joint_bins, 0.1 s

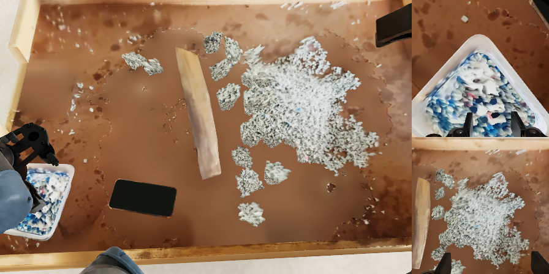R joints -71 -54 -112 -77 81 15, 380 -307 433, 49 0 -87, 1 -100 1, 88. L joints -50 -72 -145 -52 90 90, 302 330 78, 0 0 -100, -77 -64 0, 45. Camera 67 6 767, 46 -6 -89, -7 -100 3

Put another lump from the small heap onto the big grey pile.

128 128 128 128 128 128 255 115 115 138 131 128 121 131
